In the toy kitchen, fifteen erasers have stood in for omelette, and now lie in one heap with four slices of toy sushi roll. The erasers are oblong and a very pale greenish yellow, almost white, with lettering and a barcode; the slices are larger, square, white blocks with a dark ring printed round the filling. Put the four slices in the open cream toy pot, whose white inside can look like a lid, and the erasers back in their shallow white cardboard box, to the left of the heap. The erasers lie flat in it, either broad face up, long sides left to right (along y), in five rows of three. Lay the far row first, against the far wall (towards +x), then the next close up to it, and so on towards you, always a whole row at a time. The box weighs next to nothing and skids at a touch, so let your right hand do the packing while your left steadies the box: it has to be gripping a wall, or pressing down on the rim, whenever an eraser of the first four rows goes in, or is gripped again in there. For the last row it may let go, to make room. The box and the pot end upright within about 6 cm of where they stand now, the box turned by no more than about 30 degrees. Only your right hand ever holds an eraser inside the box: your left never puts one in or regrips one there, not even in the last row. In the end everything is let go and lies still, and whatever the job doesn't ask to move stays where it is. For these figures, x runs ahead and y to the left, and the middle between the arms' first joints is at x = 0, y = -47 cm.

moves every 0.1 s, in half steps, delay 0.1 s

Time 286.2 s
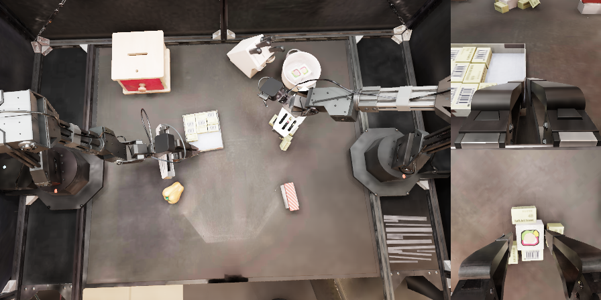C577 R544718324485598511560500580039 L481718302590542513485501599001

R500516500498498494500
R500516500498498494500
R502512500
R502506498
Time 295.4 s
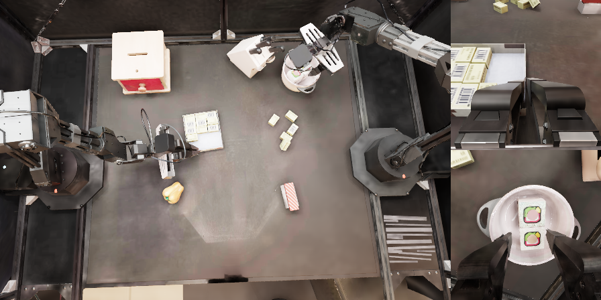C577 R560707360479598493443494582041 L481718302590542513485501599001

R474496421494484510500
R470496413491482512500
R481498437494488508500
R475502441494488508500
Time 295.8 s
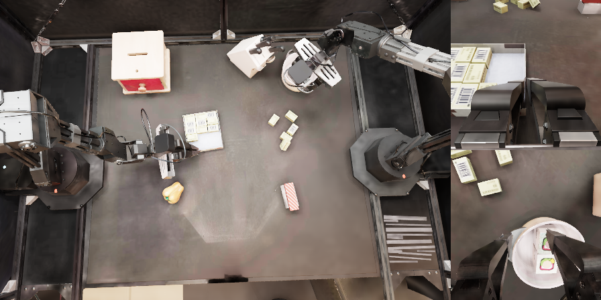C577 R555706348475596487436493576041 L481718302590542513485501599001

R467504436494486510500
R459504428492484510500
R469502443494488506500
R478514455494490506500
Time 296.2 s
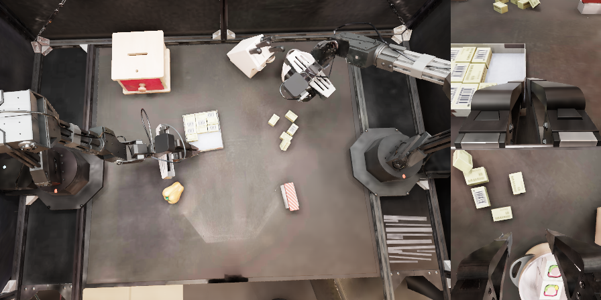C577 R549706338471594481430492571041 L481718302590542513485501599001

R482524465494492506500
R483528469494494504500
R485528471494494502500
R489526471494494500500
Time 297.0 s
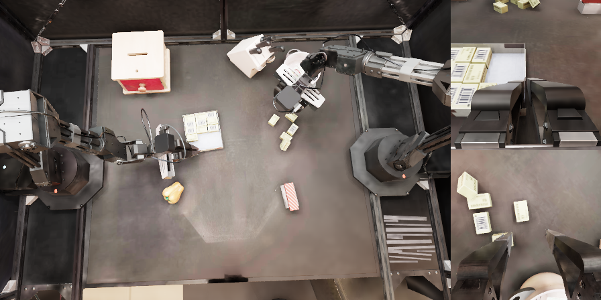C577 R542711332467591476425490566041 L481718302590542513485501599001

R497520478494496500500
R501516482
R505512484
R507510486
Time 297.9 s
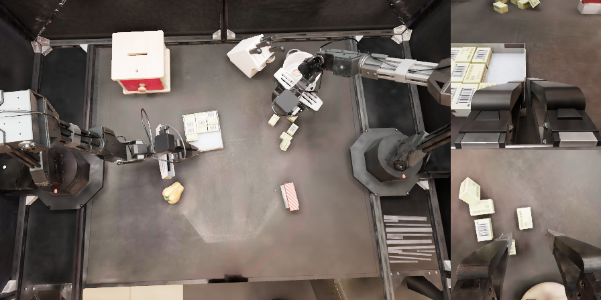C577 R542713329467590473424491565041 L481718302590542513485501599001

R502502496
hold
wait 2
R484506491502492500491
R475510483502486500491
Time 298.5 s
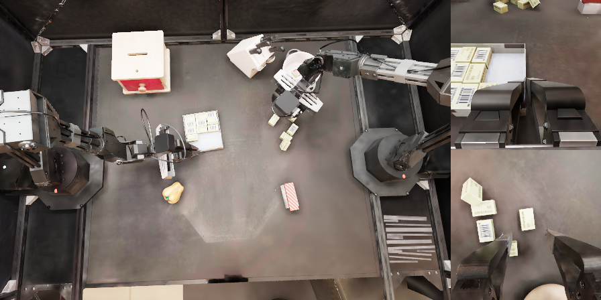C577 R542714328468591472424492564039 L481718302590542513485501599001

R471510483502484500495
R478508495500492500500
R488510503500498498500
R492512508498500498500
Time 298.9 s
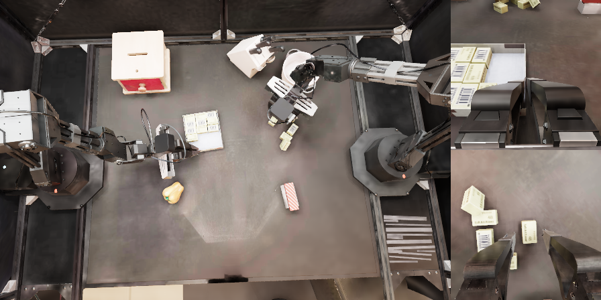C577 R539716325471591470420494559033 L481718302590542513485501599001

R492512508
R492506508
R492506508500500498500
R494510508
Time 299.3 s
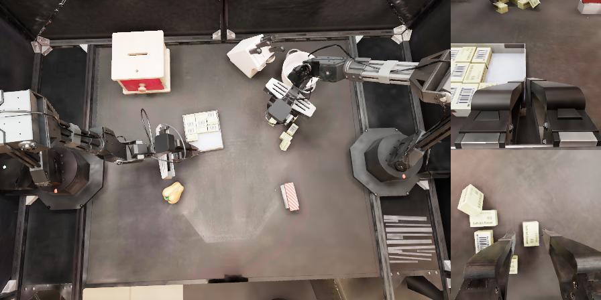C577 R539719325473591468419496559033 L481718302590542513485501599001

R492506508500500498500
R492506506
R492506508500500500500
R492504506
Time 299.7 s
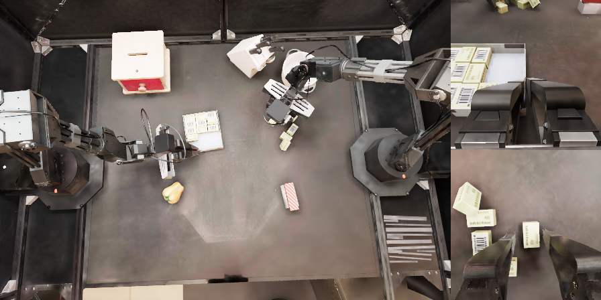C577 R539721325475591467419499559033 L481718302590542513485501599001

R492498506
R492496508
R492494508
R492494508
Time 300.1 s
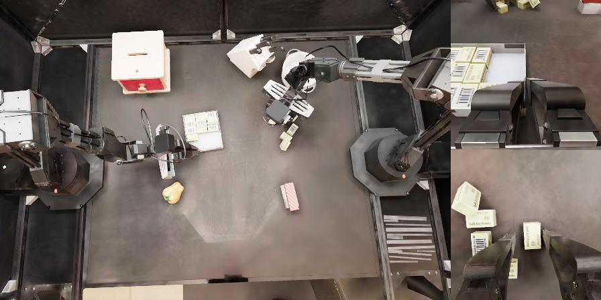C577 R539722325475591467419499559033 L481718302590542513485501599001

R494494506
R496498504
hold
hold
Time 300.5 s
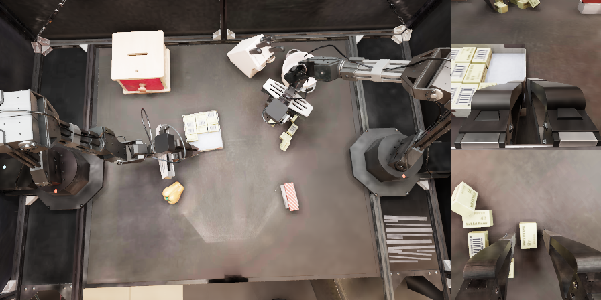C577 R538722326475591467419498559033 L481718302590542513485501599001

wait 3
R500500500498500498477
R500500500498500498477
R500500500500500500488
R502500500500500500492
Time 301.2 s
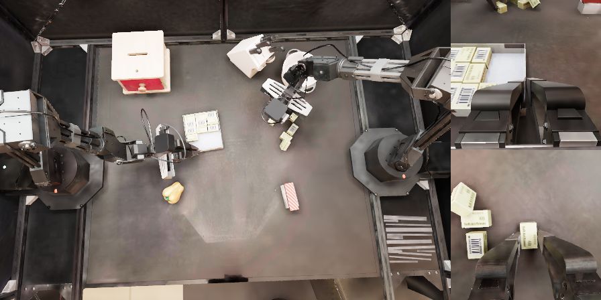C577 R538722326475591467419499558019 L481718302590542513485501599001

R502500500500500500492
R502500500500500500492
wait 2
R502466500506500506490
R500434500511500515490
R472438489513512515490
R447464476510526506490
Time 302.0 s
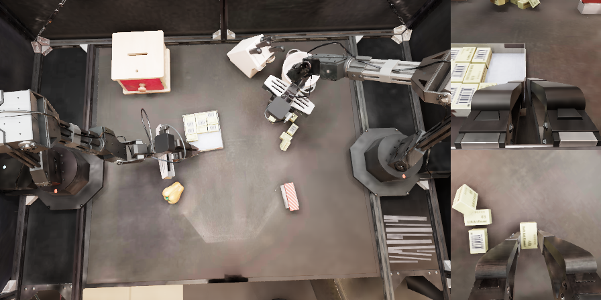C577 R537715326470591471420492560019 L481718302590542513485501599001

R447486470506522502490
R439490469506520502490
R427488475508526504490
R427490475506524504490
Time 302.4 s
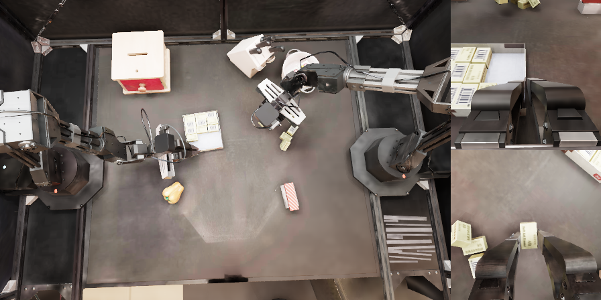C577 R528713322465592480431490572019 L481718302590542513485501599001

R423494471506524504490
R423498473506528504490
R427496475506524504490
R423496473506524506490
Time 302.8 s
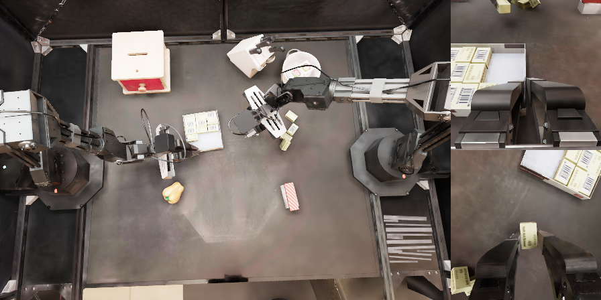C577 R516713317462592489445487583019 L481718302590542513485501599001

R419494474506526506490
R423492475506524508490
R423484473506524508490
R423476477508524510490
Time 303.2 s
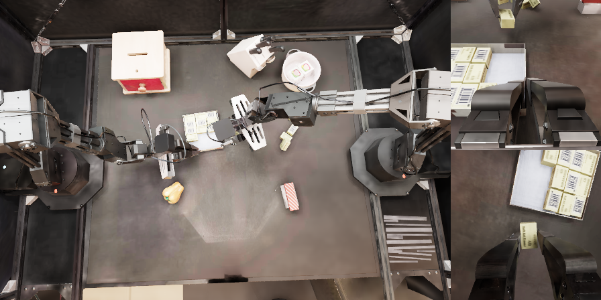C577 R505713312459591498462485591019 L481718302590542513485501599001

R427474477508522510490
R451480484506512508490
R458490496504508506490
R458496506504508506490
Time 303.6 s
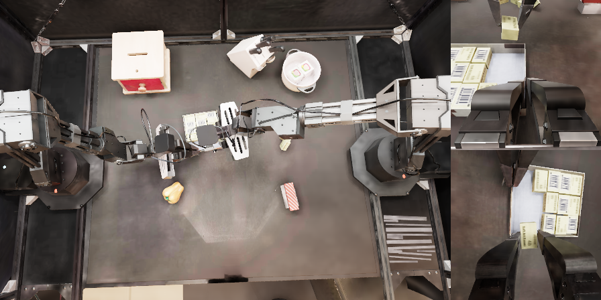C577 R495711309457590506474481595019 L481718302590542513485501599001

R458500510502508506490
R462498506502506506490
R468496503502506506490
R470494503502504506490
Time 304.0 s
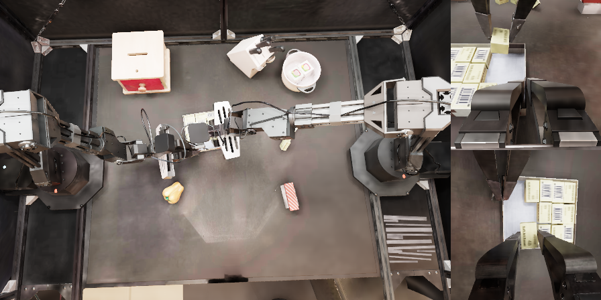C577 R490713311456589509480480596019 L481718302590542513485501599001

R472492501502502506490
R472492501502504506490
R472492501502504506490
R476492499502502506490
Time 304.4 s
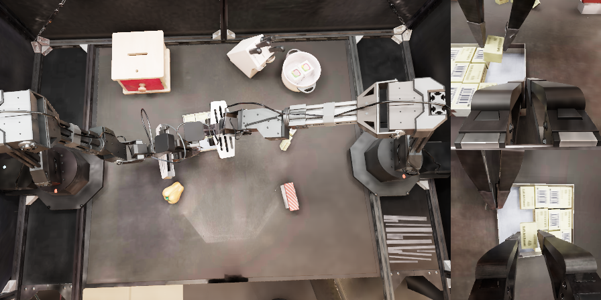C577 R488714312456589511483480596019 L481718302590542513485501599001

R482490495
R484488497
R484486495
R486484495
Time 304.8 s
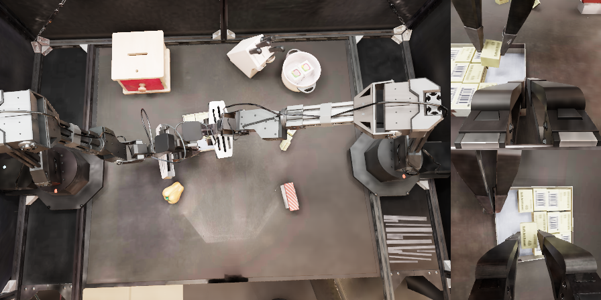C577 R487714313456589512485479597019 L481718302590542513485501599001

R486486495
R490488496
R492490498
R496494498
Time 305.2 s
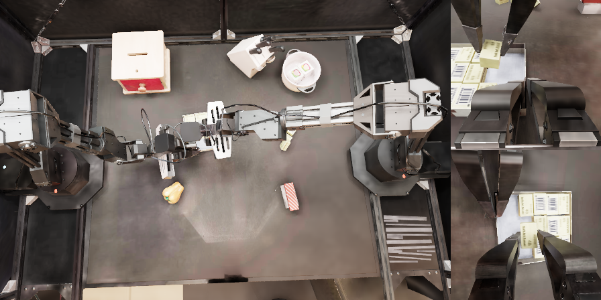C577 R485713312454588512484479596019 L481718302590542513485501599001

R498496500
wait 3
R500508498500500498490
R498518498
R498518498500500496490
R500524500
